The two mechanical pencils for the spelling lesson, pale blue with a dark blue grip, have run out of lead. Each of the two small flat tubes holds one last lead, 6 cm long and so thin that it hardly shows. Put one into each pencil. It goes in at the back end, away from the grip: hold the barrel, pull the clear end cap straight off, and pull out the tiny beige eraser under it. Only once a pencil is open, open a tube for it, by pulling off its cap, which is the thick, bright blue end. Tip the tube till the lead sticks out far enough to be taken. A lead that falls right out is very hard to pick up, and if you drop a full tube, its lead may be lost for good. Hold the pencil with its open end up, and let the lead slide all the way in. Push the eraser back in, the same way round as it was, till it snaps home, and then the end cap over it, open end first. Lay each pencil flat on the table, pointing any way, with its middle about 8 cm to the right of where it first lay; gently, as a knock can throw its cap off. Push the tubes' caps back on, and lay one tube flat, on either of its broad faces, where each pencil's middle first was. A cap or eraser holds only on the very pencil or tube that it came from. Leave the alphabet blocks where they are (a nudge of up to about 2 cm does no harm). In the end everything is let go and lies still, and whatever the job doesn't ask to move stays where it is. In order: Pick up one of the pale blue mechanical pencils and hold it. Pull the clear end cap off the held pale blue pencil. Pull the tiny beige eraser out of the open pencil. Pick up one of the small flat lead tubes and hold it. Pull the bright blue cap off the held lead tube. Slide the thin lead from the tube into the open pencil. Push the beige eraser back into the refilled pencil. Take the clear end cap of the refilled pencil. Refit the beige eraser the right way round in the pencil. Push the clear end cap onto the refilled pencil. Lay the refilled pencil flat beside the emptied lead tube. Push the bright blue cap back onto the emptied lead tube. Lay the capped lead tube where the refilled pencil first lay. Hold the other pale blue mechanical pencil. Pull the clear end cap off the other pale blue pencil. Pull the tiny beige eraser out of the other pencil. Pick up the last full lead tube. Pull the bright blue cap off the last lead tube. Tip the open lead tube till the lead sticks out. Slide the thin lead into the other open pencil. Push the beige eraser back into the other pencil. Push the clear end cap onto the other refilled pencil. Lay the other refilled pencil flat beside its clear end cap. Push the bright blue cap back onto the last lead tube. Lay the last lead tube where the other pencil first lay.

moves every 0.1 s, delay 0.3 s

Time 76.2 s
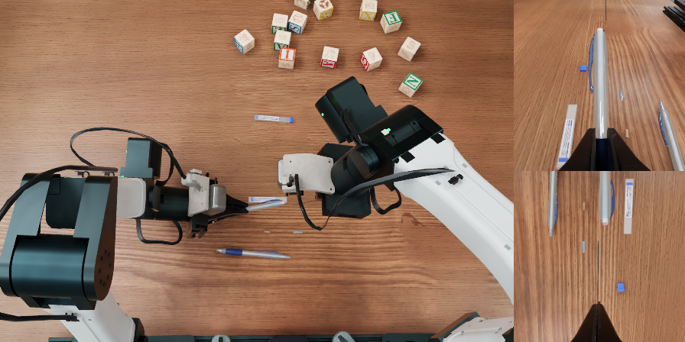C573 R526693297474596496500504600000 L496711297596527502502499400010

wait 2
R498500501
R496500502
R496501501
R496502500
R498501500
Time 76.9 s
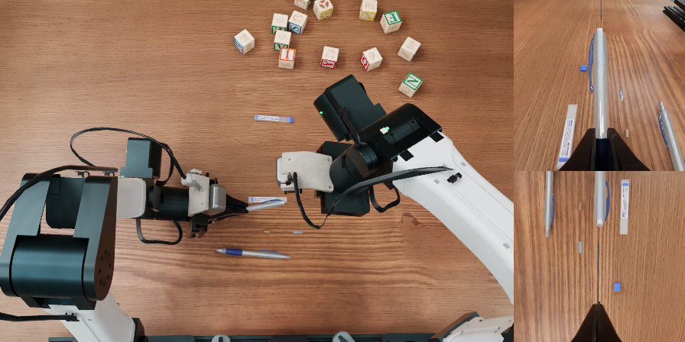C573 R525693298474597497500503600000 L496711297596527502502499400010

hold
hold
hold
hold
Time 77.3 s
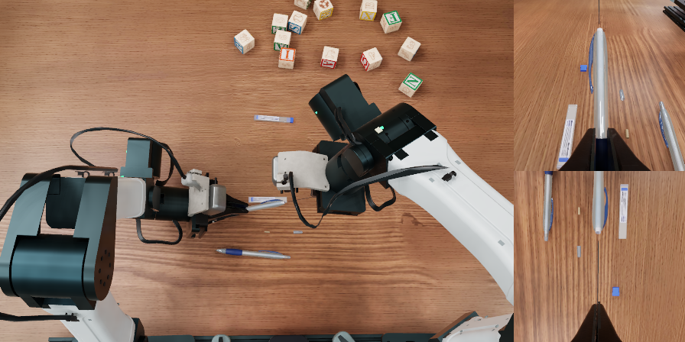C573 R524693298474597497499503600000 L496711297596527502502499400010

R499501499
R497501499
R495502499
R495503500
R496503500
R497503500
R498502500
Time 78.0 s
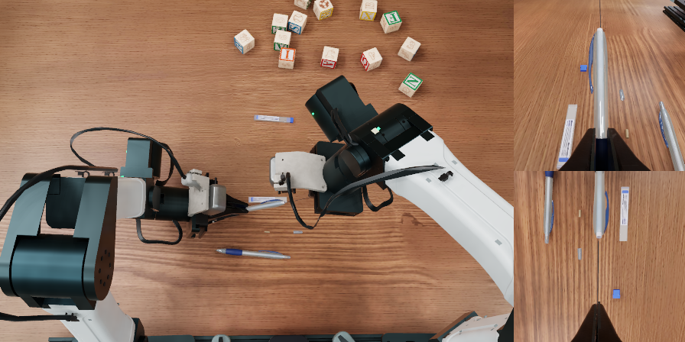C573 R523694298474597497499503600000 L496711297596527502502499400010

hold
hold
hold
hold
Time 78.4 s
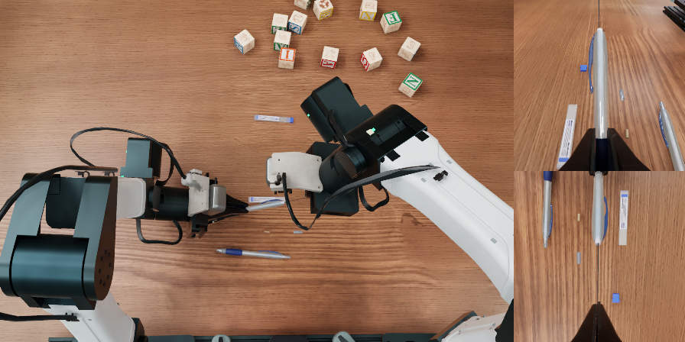C573 R522694298474597497500503600000 L496711297596527502502499400010

R499501499
R498502499
R498502500
R498502500
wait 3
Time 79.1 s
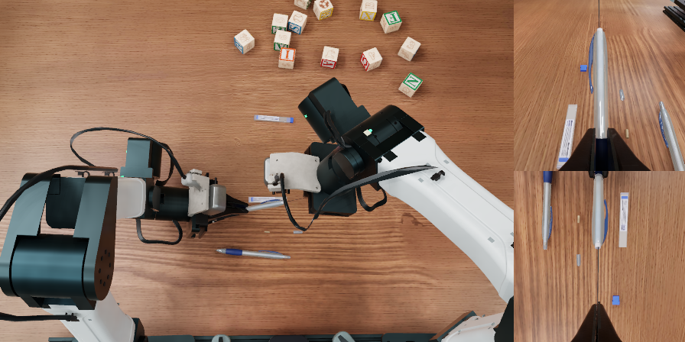C573 R521695298474597497499503600000 L496711297596527502502499400010

hold
R498501500
R497502501
R495503500
R494504500
R494504500
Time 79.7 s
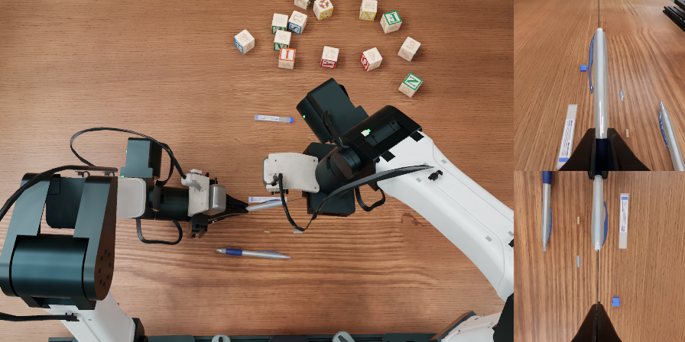C573 R520695298474597497500503600000 L496711297596527502502499400010

R494504500
R494504500
R493505500
R495504500
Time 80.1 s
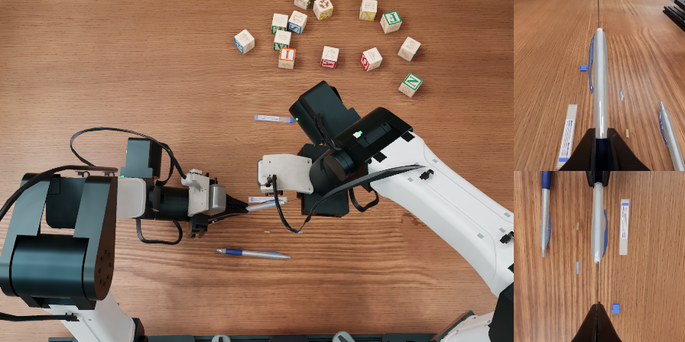C573 R518697298474597497499503600000 L496711297596527502502499400010

R495504500
R495504499
R496503499
R498502499
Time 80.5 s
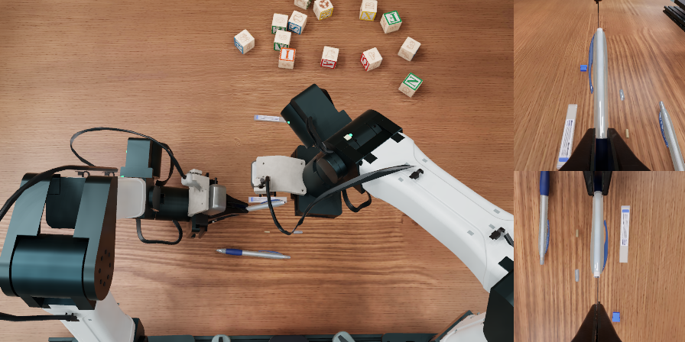C573 R516698298474597497499503600000 L496711297596527502502499400010

hold
hold
hold
R501501500500500500522
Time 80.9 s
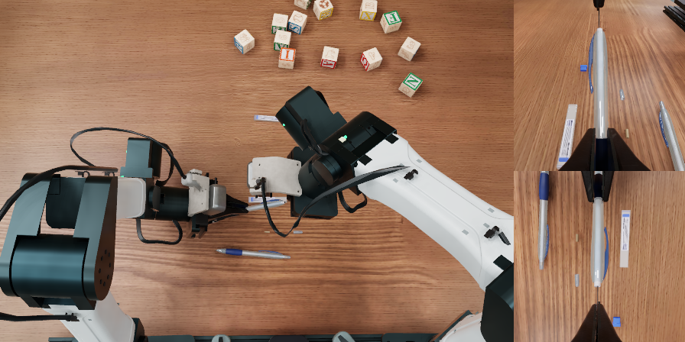C573 R515699298474597497499503600000 L496711297596527502502499400010

R501501500500500500522
R501501499500500500514
hold
R501501499
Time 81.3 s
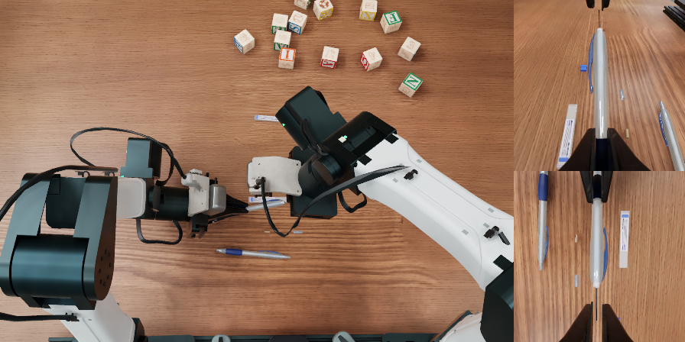C573 R515699298474597497500503600014 L496711297596527502502499400010

R502501499
R502501499
R502501499
R503500498
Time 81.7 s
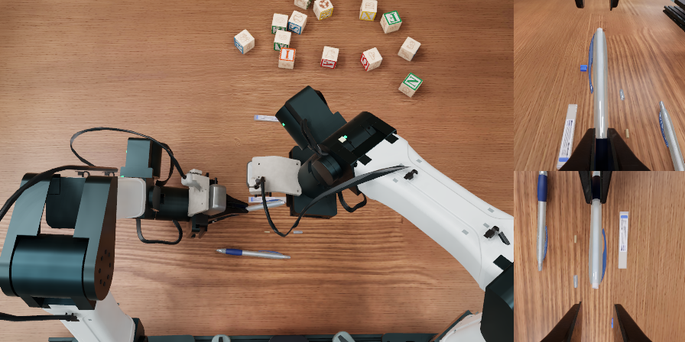C573 R515699298474596497500503600021 L496711297596527502502499400010

R505499498
R508497499
R511494499
R510494498
R508494499
R505494499
R505495498
R504496498
R503498498
hold
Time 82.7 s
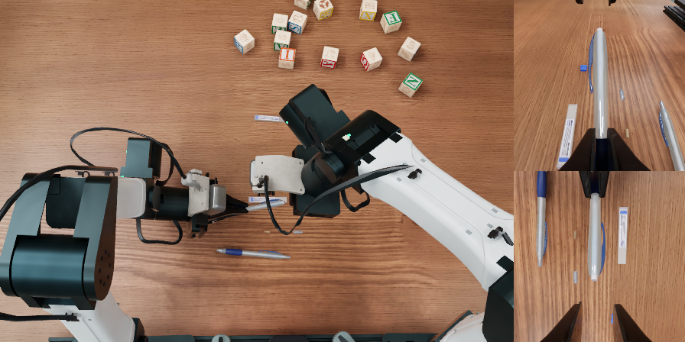C573 R516698298474597498500503600021 L496711297596527502502499400010

hold
hold
hold
R503500500500499501500 L495503497499500506500
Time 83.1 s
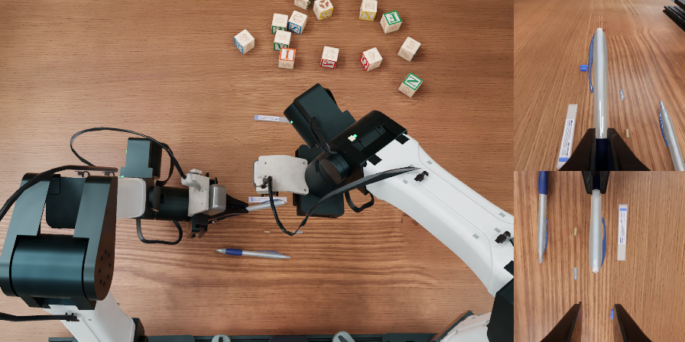C573 R517697298474596498499502600021 L496711297596527502502499400010

R506499501 L490506493498501511500
R505503500501499508500 L478509491501501522500
R501507500502499515500 L468509493506502531500
R488515495502499526500 L459510497510502537500
R475520491501498534500 L455515498511502540500
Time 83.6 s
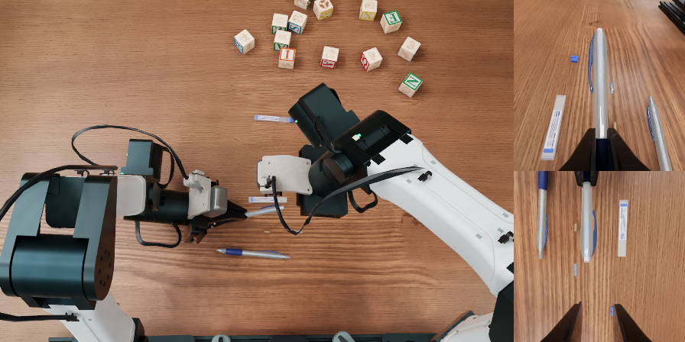C573 R518698298474596498499502600021 L495713295595531499501492400010

R469525482497496538500 L459522498509501535500
R468527476494496539500 L465525497506500530500
R474532473490497534500 L475524495502499519500
R480541470486497527500 L483521493500498512500
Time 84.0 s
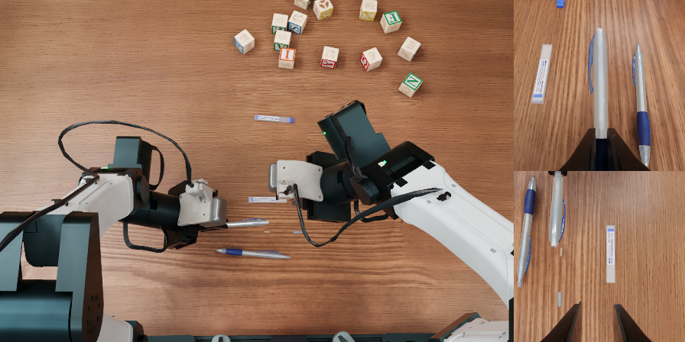C573 R515704300447584506500492600021 L485715291578563498500496400010

R491544472482498515500 L490515493499498506500
R498539475482499506500 L493512491498498503500
R499523484487500502500 L495509491497498502514
R499512490491500501500 L496508491496498501509
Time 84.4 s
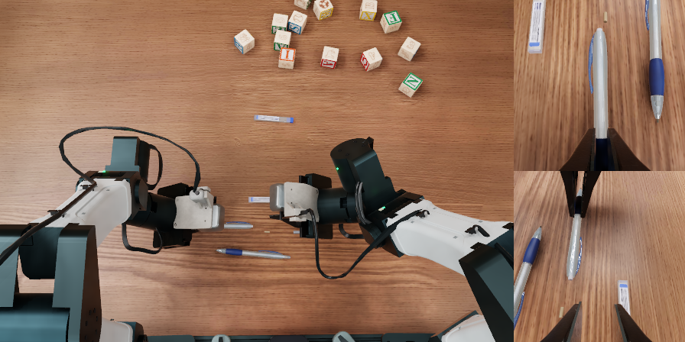C573 R506714296419559506499488599021 L479721291565576501500501400010

R498506494494500501500 L496506491496499500500
R498505496495500501500 L497505492497499500500
R498506496495500500500 L497504493498499497500
R499506496496500500500 L497503493498499494500
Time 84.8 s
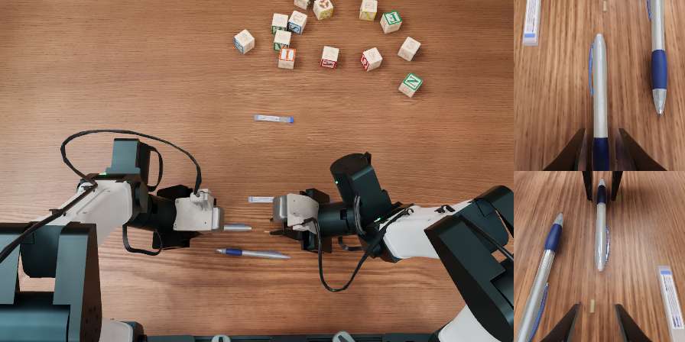C573 R507721291418557500499498600021 L479722291563577501500501400021

R498506497496500500500 L499502493498499489500
R498504498497500500500 L501500494499499486500
R499502499 L502499494499499484500
L502498495500500483500
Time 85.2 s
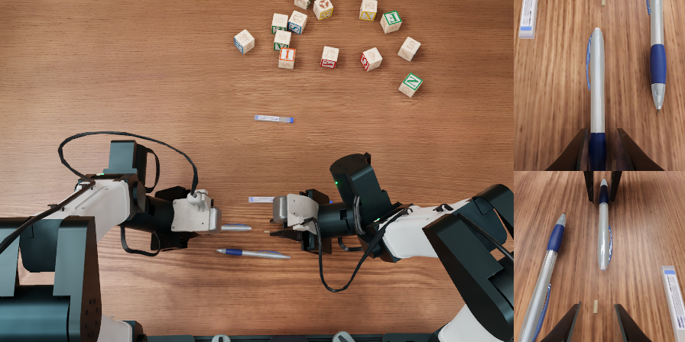C573 R507721291417556499499500600021 L478723291564577500500500400019

L502498496500500486500
L502498498501500489500
L501498498500500494500
L500498498500500496500
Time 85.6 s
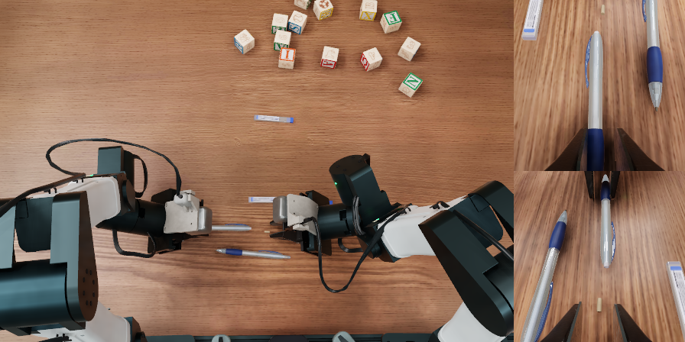C573 R507722290417556498499503600021 L478724290575566500502498400019

R499499501 L499498499
R499499501
hold
L500498501
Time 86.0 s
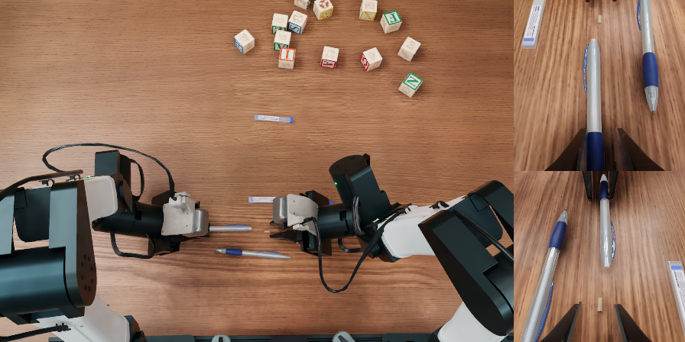C573 R507722290417556498499503600021 L478724290579562500501499400019

hold
hold
hold
hold
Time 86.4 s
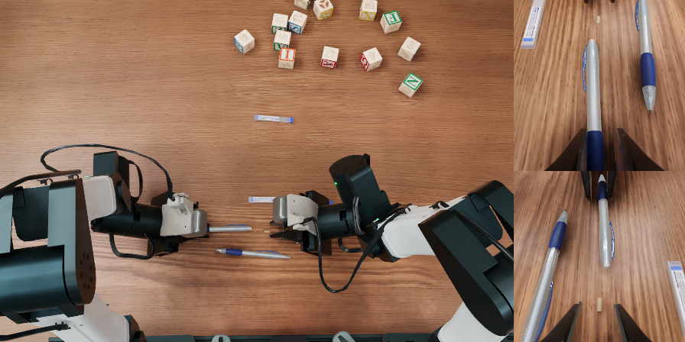C573 R507722290417556498499503600022 L478724289579561500501499400019

hold
R497501502501502500500
R495502504501505500500
R496507501499505499500
R499513497497506497500
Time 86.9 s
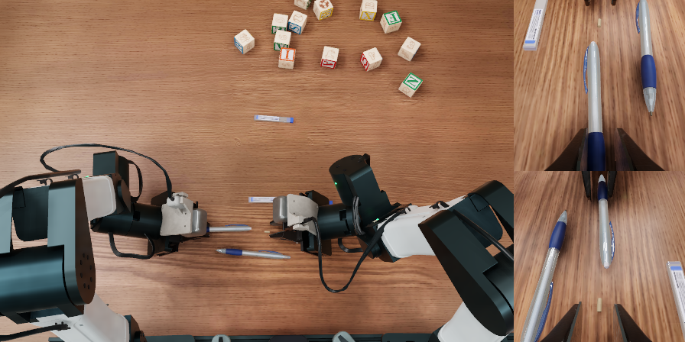C573 R506722290417556498499502600022 L478723290580560501502499400019

R503515495496505496500
R506515493495503496500
R507512493496503496500
R506509494497502497500
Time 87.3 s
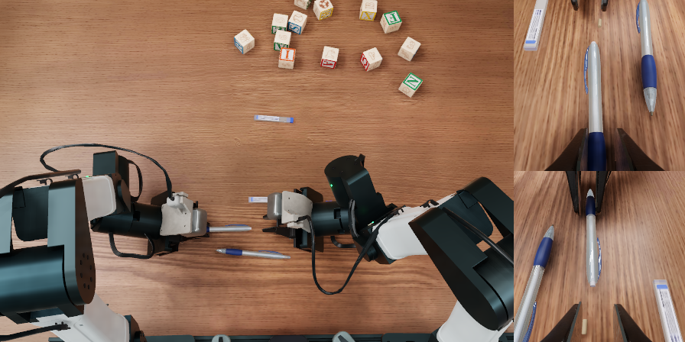C573 R503722292416553502502499600022 L478723290580560501502499400019

R506508495498502497500
R505507495498502497500
R505507495498502497500
R504506496
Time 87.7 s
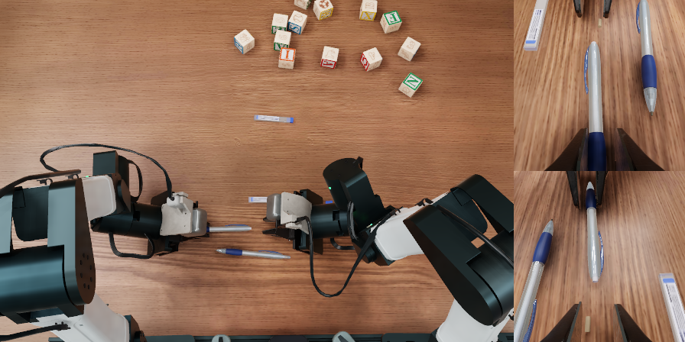C573 R503723292416554502503501600022 L478723290580560501502499400019

R503504497
R501502499
hold
hold
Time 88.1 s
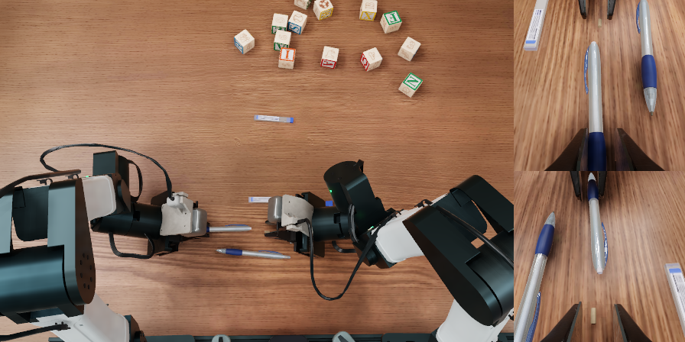C573 R505725291417556503505502600022 L478723290580560501502499400019

hold
R500500500500499500495 L500500500500500500495
R500500500500499500495 L500500500500500500495
R500500500500499500494 L500500500500500500494
R500500500500500501494 L500500500500500500494
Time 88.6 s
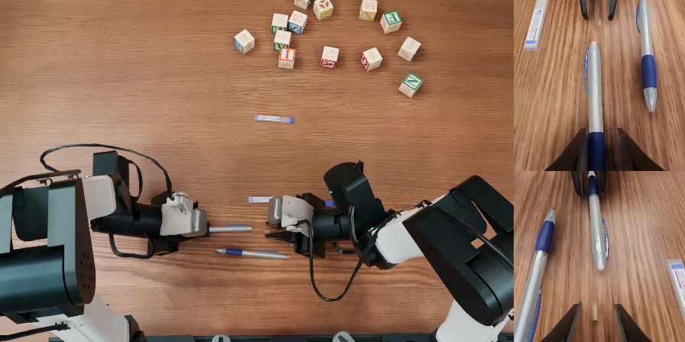C573 R505725291418557503505502600021 L478723290580560501502499400018

R500499500500500501494 L500500500500500500495
R500500500500500500495 L500500500500500500495
R500500499500499500495 L500500500500500500495
R500499499500499500495 L500500500500500500495
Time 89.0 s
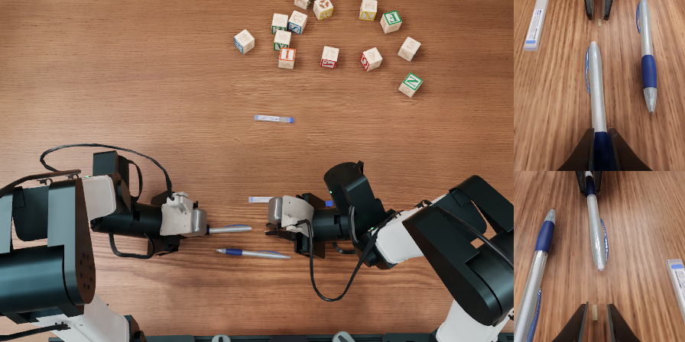C573 R505725291418557503505502600012 L478723290580560501502499400011

R500499500500500500495 L500500500500500500507
hold
hold
hold
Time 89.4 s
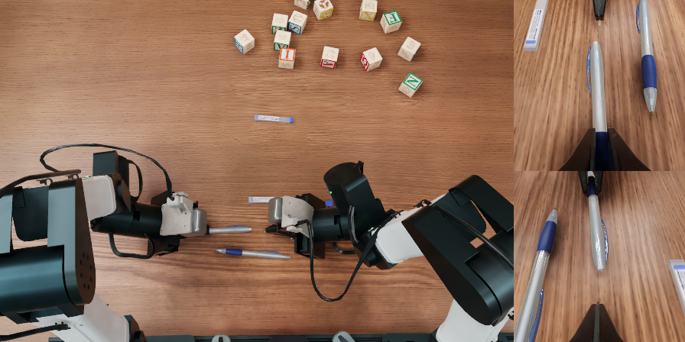C573 R505725290418557502505503600001 L478723290580560501502499400010

R500500501501500500507
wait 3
R500498500
R499496500500499500500
R496494500500498500500
R492493501500497500500
R489493501501496501500
R489492502502496502500
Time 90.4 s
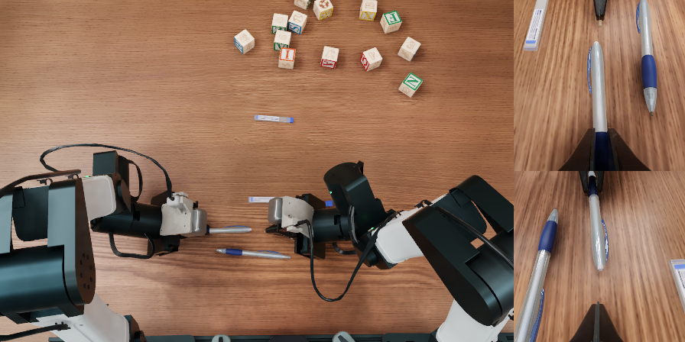C573 R505725290418557502505504600001 L478723290580560501502499400010

R488493502502497502500
R488495503502497502500
R489496503502497502500
R491498503
